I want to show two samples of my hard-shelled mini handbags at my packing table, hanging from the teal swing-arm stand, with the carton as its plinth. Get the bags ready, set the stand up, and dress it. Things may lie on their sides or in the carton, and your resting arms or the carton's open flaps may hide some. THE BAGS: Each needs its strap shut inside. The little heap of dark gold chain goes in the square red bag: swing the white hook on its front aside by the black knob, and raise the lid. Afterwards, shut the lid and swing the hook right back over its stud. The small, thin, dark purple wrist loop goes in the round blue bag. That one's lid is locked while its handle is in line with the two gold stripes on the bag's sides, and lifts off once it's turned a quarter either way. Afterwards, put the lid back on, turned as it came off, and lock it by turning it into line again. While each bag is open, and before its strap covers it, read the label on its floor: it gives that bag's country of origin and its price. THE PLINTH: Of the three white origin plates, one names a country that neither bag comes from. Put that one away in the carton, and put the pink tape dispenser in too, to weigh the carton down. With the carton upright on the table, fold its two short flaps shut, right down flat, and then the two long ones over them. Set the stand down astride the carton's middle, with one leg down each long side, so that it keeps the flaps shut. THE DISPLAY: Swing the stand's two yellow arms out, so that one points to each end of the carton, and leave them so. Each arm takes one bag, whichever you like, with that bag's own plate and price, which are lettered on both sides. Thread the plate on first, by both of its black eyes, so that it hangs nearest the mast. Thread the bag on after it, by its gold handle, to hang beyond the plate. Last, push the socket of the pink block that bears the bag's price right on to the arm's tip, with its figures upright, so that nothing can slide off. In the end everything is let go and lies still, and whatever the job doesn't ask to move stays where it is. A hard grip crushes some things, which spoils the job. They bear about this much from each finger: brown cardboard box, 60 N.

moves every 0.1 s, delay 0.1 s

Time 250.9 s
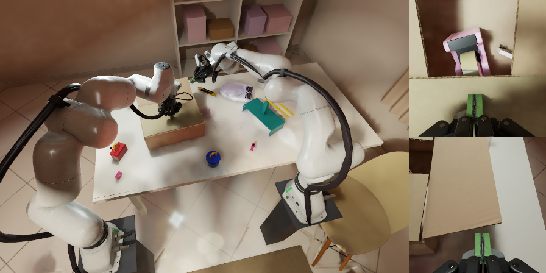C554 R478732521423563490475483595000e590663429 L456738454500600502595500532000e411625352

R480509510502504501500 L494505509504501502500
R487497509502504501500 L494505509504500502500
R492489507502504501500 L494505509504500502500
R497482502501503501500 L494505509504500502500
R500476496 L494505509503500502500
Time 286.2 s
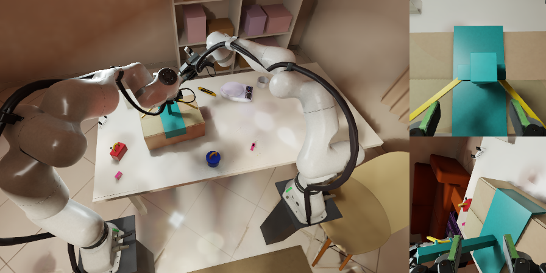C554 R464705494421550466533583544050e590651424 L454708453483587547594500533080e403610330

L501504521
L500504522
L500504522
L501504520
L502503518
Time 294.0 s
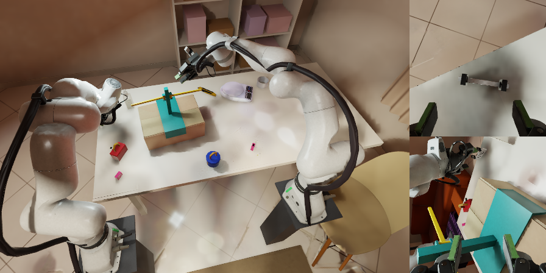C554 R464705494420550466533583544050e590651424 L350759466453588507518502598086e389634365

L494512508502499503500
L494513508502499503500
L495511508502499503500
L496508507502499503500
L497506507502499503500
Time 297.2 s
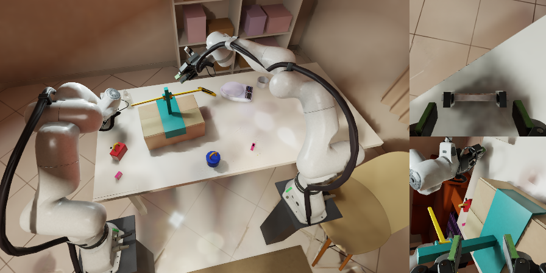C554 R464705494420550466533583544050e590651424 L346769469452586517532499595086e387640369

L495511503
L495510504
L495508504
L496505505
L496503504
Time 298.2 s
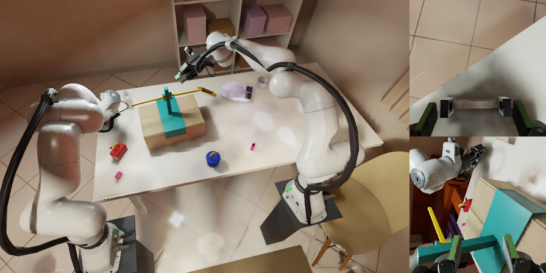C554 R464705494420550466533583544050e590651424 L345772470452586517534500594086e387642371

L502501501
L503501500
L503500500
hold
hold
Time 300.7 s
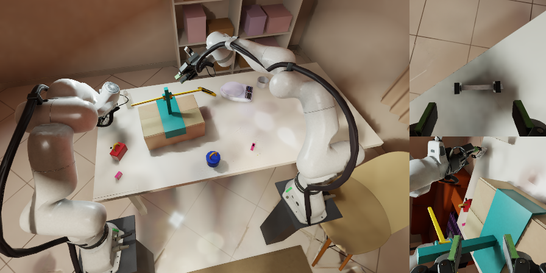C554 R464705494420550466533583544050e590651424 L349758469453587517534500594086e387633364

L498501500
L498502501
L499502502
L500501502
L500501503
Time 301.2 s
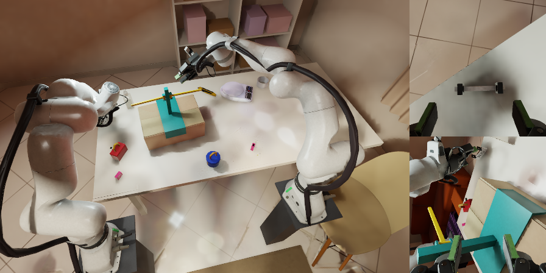C554 R464705494420550466533583544050e590651424 L349758468453587517534500594086e387632364

L500501502
L500501502
L500501502
L500501502
L499505504
L499508505
L498511506
L498513507
L498514508501499499500
L498513510
L498512510
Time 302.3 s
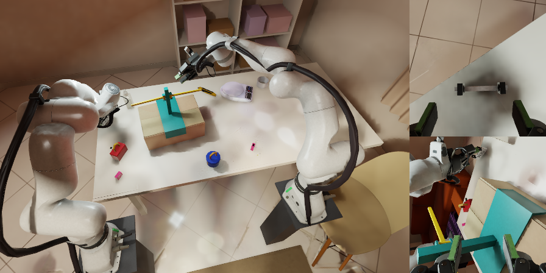C554 R464705494420550466533583544050e590651424 L348761468453587516534501594086e388634365

L498509510
L498506509
L498505508
L498504507
L499504507
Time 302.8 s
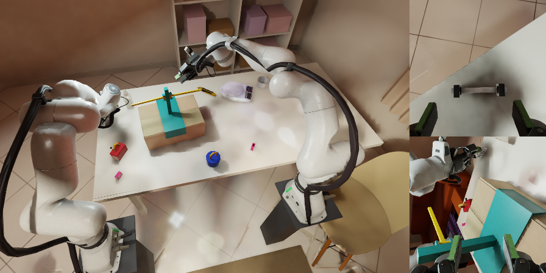C554 R464705494420550466533583544050e590651424 L348762469453587515533501594086e388635366

L499504506
L499503504
L499502502
hold
hold
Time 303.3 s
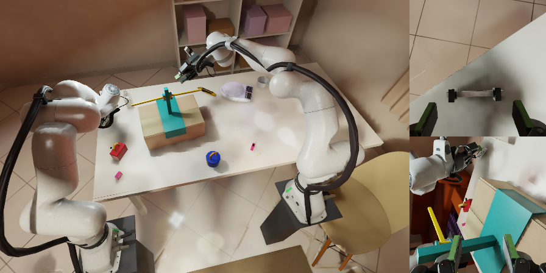C554 R464705494420550466533583544050e590651424 L347763470453587517534500594086e387636367

L502499500
L502499499
L502499499
L502500499
L501499499
hold
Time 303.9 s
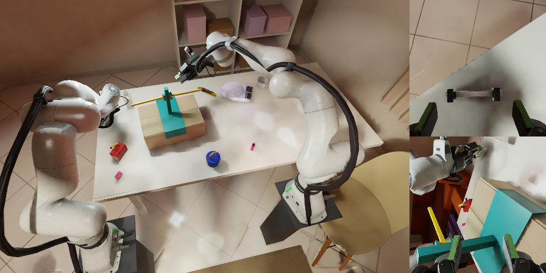C554 R464705494420550466533583544050e590651424 L348763471453587517533499594086e387637367

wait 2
L498504499
L497508499
L497512500
L496515500
L497517502
L496516504
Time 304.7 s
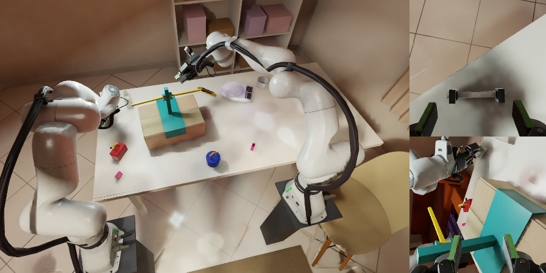C554 R464705494420550466533583544050e590651424 L347766470454587516533500595086e387638368

L496515505
L495513506
L496511506
L495510506
L495510506
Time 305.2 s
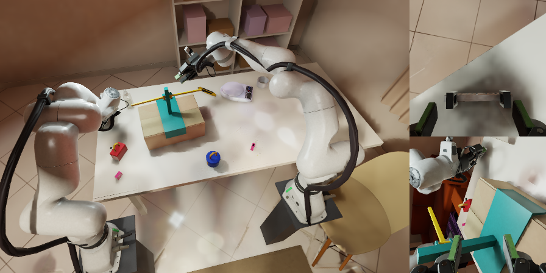C554 R464705494420550466533583544050e590651424 L347770470454587516532500595086e386640369

L495509506
L496507505
L496505505
L497503505
L497502504
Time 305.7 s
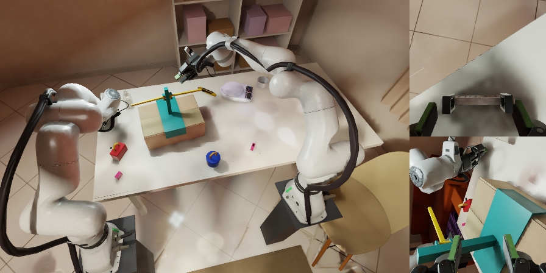C554 R464705494420550466533583544050e590651424 L346772470454588516532500595086e386642371

L497502504
L497502504
L497502503
L497501502
L497500502
hold
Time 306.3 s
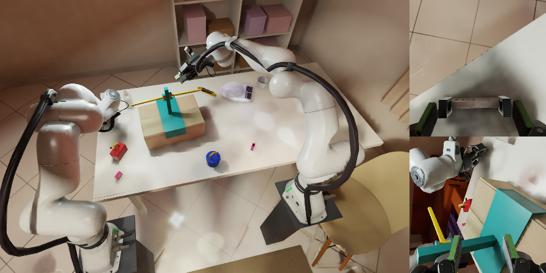C554 R464705494420550466533583544050e590651424 L345773471454587516533499594086e386643371

hold
hold
hold
hold
hold
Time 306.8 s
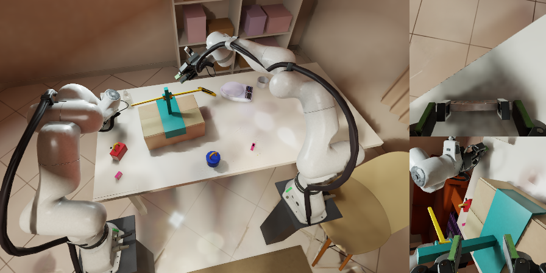C554 R464705494420550466533583544050e590651424 L345773471453587517533499594086e386643371

hold
hold
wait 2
L500500498499500500460
L500500498499500500460
L500500498499500500460
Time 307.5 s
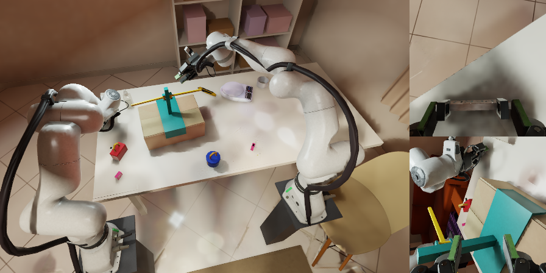C554 R464705494420550466533583544050e590651424 L345773471453587517533499594079e386643371

L500501498499500500460
L500501498499500500460
L500501498499500500460
L500501498
L500501498
L500501498
L500501498
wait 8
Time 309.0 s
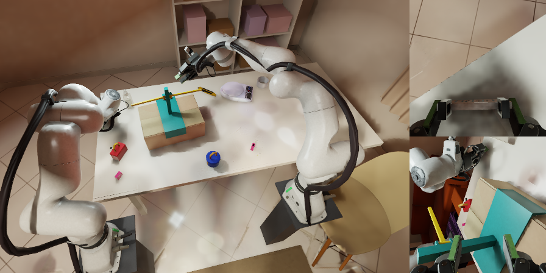C554 R464705494420550466533583544050e590651424 L345773471453587517533500594075e386642371

L502481497
L504462496499502500490
L516446487499509498490
L529434478500516496490
L539430466500521495490
L532445469501517496490
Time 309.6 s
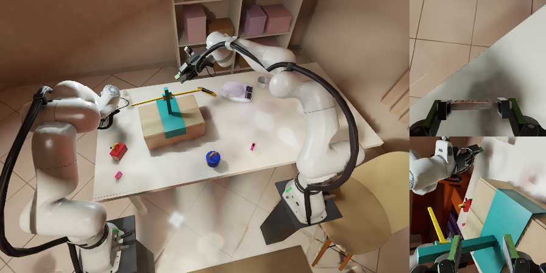C554 R464705494420550466533583544050e590651424 L349763469454587517541503591075e387635366

L535447465502519496490
L538448463502522496490
L543445460502526495490
L546439458503528496490
L546434456505529497490
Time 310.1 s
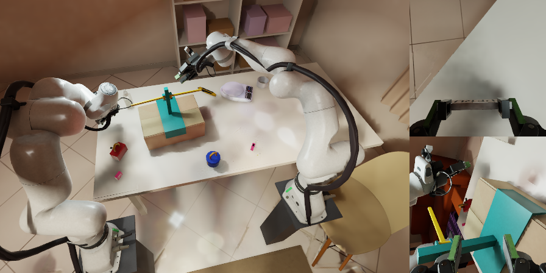C554 R464705494420550466533583544050e590651424 L362747457463589525563504578075e387619349

L546433455506529498490
L532448466506521498490
L532449466506521499490
L535448466506522499490
L542443464507525499490
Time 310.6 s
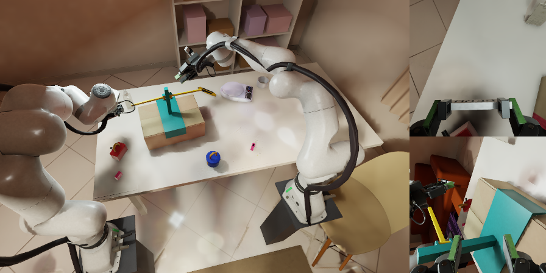C554 R464705494420550466533583544050e590651424 L376730444472589536583504556075e387608327

L544451474507519498490
L542460485506513498490
L537472495505508498490
L527482502504504497490
L521488506503502498490
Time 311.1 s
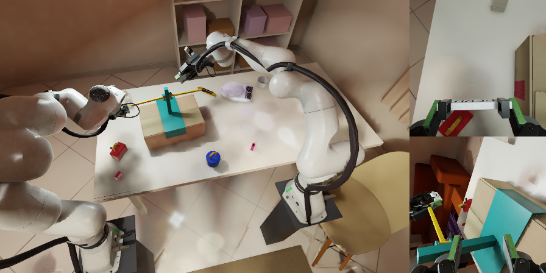C554 R464705494420550466533583544050e590651424 L389718437479587544593503538075e388604310

L518490508503501498490
L517490509503500498490
L516490511503499498490
L515490512503498497490
L515489514503498497490
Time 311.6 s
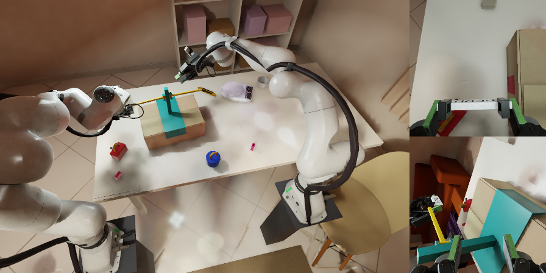C554 R464705494420550466533583544050e590651424 L394718437480587544594503535075e389604310

L515489515503497497490
L515490515503497497490
L513491514503497497490
L511491513503497497490
L508491512503497497490
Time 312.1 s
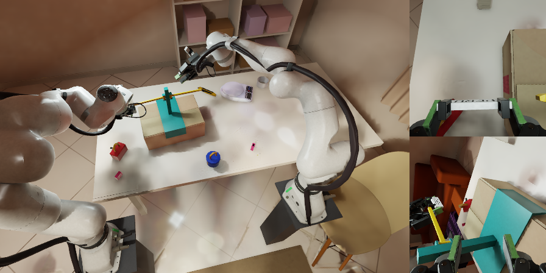C554 R464705494420550466533583544050e590651424 L397717437480588544594504534075e389604311

L507490512503497497490
L507490511503497497490
L507490511503497497490
L506492510503497497490
L504495507502498498490
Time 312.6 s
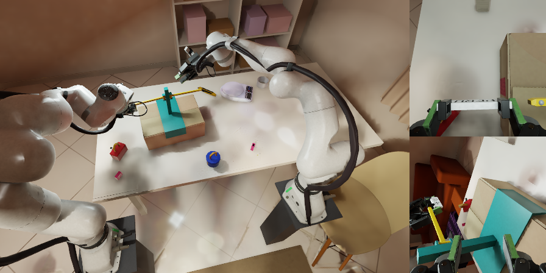C554 R464705494420550466533583544050e590651424 L398716439481587545593502536075e390604311

L501498503
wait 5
L500500500
L502500500
L503499501
L505499501
L505499502
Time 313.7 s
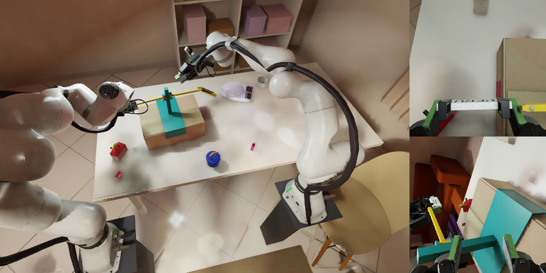C554 R464705494420550466533583544050e590651424 L399715441481587546593500537075e390604312

L505499502
L504499502
L504499503
L504500503
L504500503
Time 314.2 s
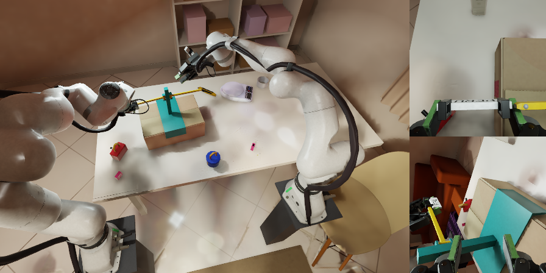C554 R464705494420550466533583544050e590651424 L400715441482587546593500537075e390604312

L504500502
L504500502
L504500502
L504500502
L504500502
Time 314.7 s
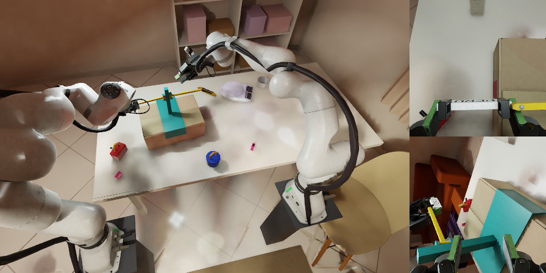C554 R464705494420550466533583544050e590651424 L401715441482587546593500537075e390604313

L504500502
L504499502
L504499502
L503499502
L503500502
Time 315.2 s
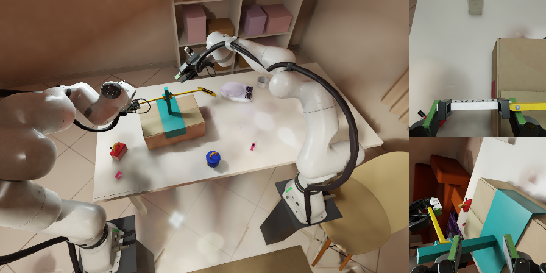C554 R464705494420550466533583544050e590651424 L402715442482587547593499537075e390604313

L503500501
L503500501
L502500501
L502500501
hold
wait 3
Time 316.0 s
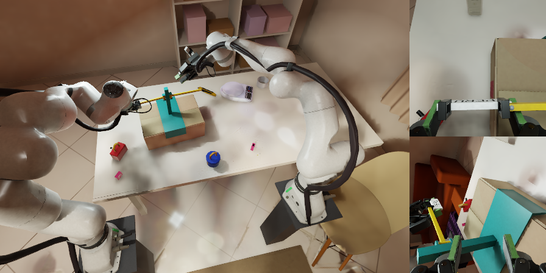C554 R464705494420550466533583544050e590651424 L403715442482587546593500537075e390605314

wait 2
L505500502
L511500505
L517500507
L521500509
L517501507
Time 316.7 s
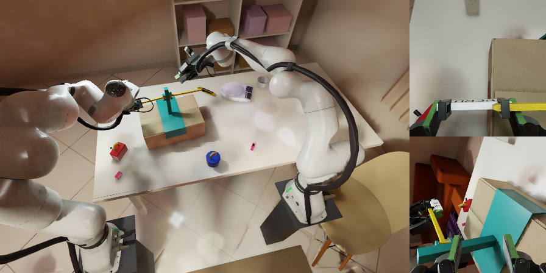C554 R464705494420550466533583544050e590651424 L406714443482587546593500537075e391605315

L514501507
L512500506
L510500505
L510500504
L508500503
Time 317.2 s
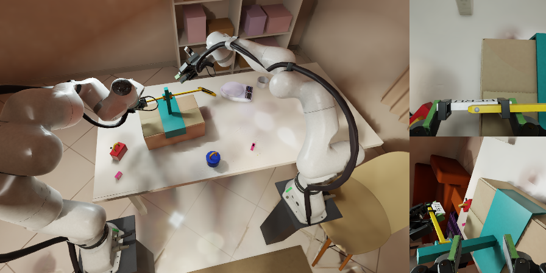C554 R464705494420550466533583544050e590651424 L411715445482587546593500537075e392605317

L507500503
L506500502
L505500502
L505500501
L504500501
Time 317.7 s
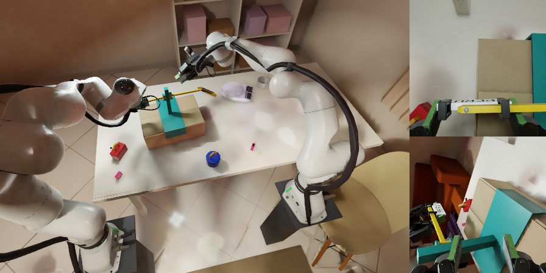C554 R464705494420550466533583544050e590651424 L413715446482587546593500537075e392605318

L504500501
L504500501
L504500501
L505500501
L505500501
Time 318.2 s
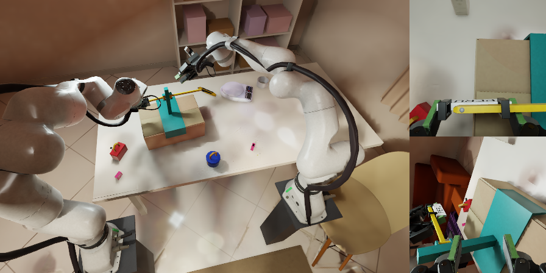C554 R464705494420550466533583544050e590651424 L414715446482587546593500537075e393606319

L504500501
L504500501
L504500502
L504500502
L504500501
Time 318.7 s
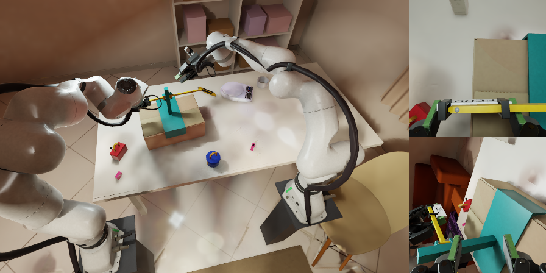C554 R464705494420550466533583544050e590651424 L415715447482587546593500537075e393606319

L503500501
L503500501
L502500500
hold
hold
hold
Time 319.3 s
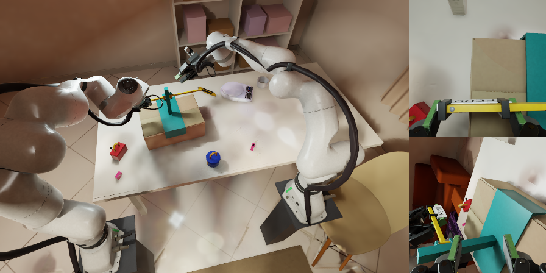C554 R464705494420550466533583544050e590651424 L416715447482587546593500537075e393606320

hold
hold
hold
L502500502
L505500503
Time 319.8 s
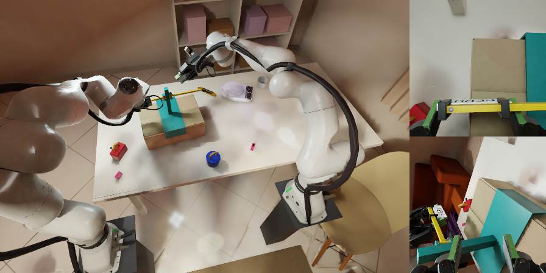C554 R464705494420550466533583544050e590651424 L416715447481587546593500537075e393606320

L509500504
L511501505
L514501508500502500490
L517501510500504500490
L520501512500505500490
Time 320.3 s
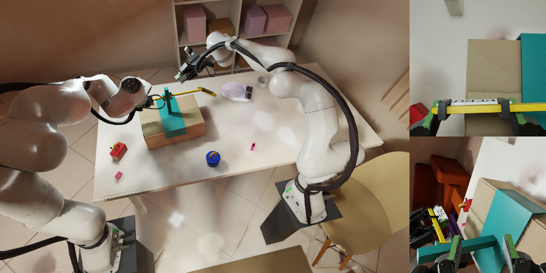C554 R464705494420550466533583544050e590651424 L418715448482587546593500537075e394606321

L520501513500506500490
L520501512500505500490
L520500511500505500490
L519500510499504500490
L518500508499503500490
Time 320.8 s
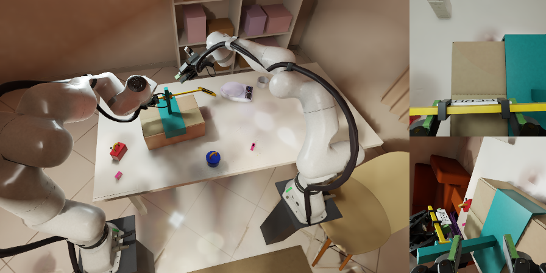C554 R464705494420550466533583544050e590651424 L425715452484586548594499533075e395607325

L514500506
L513500505
L512500504
L512500503
L510500503
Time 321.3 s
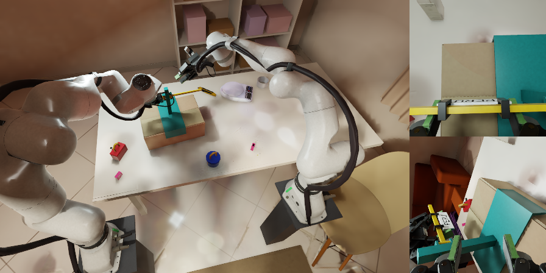C554 R464705494420550466533583544050e590651424 L429715454484586548595500532075e396608328

L511500503
L511500503
L509500502
L507500501
L505500500
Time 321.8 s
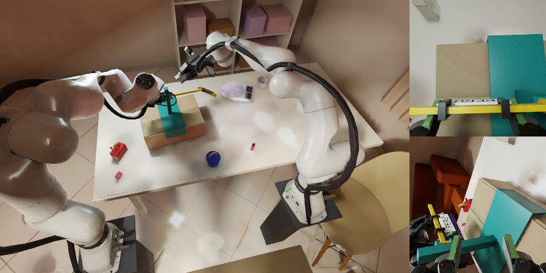C554 R464705494420550466533583544050e590651424 L432715455484586548595501531075e397609329

L503500500
L502500500
L501500499
L500500499
hold
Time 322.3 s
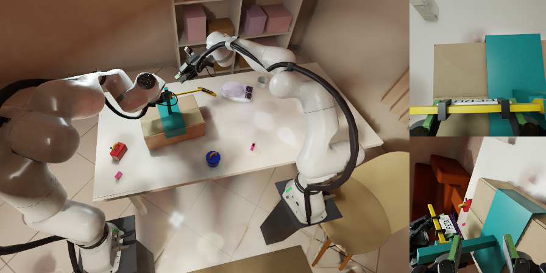C554 R464705494420550466533583544050e590651424 L433715455484587547595500531075e397609329

hold
L500500499500500500514
L500500500500500500510
L500500499500501500510
L500500499500501500505
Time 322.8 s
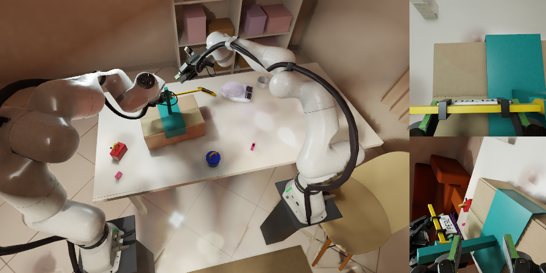C554 R464705494420550466533583544050e590651424 L433715455485587547595500532083e397609329

hold
hold
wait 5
L499485489499499499500
L498469478499498497500
L485468470496495493500
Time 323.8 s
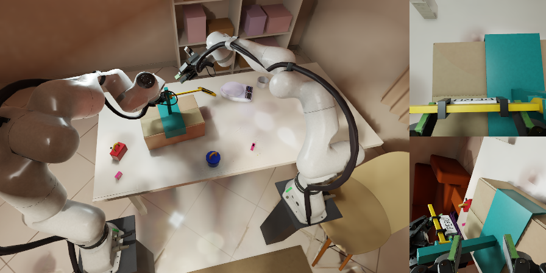C554 R464705494420550466533583544050e590651424 L434714455486587547595499532085e397609328

L470473463493492489500
L466483467493492490500
L459493468492490489493
L458498468491489488493
L467500473492491490495
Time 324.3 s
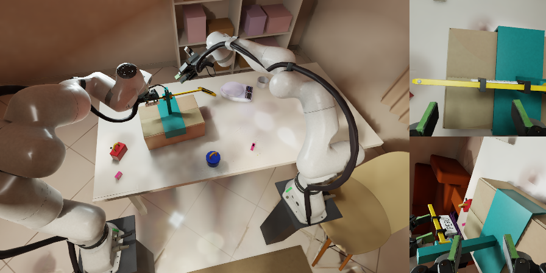C554 R464705494420550466533583544050e590651424 L426706446495592539591488541081e394605317

L465502473491490489500
L465503471489489487500
L472503476491491490500
L469506476490490489495
L469510474489489488495
